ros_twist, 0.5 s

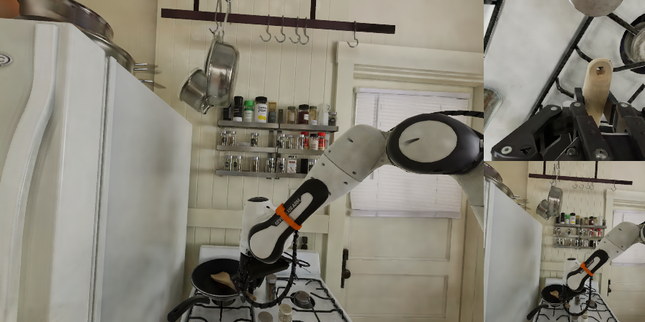R 583 173 115, 12 -1 -99, 7 100 0, 23. Camera 50 568 576, 84 -55 0, -55 -84 5

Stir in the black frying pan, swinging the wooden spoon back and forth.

twist: {linear: {x: -0.001, y: 0.000, z: 0.035}, angular: {x: 0.01, y: 0.07, z: 0.00}}
gripper: {position: 0.000}
